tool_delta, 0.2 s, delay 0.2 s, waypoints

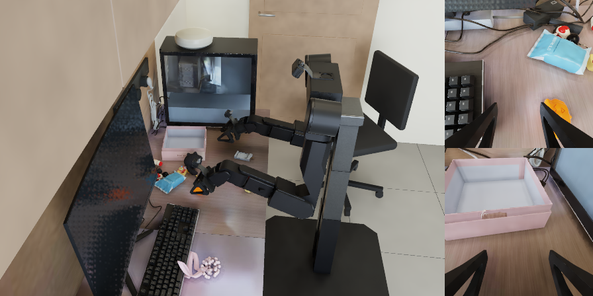R -5 1151 1796, -85 49 18, 19 -4 98, 73. L -111 1142 1387, -75 64 15, 19 -1 98, 49. Camera 1217, 0 56 83, 100 0 0

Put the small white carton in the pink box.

R475460450494479507502 L536550535494496506489
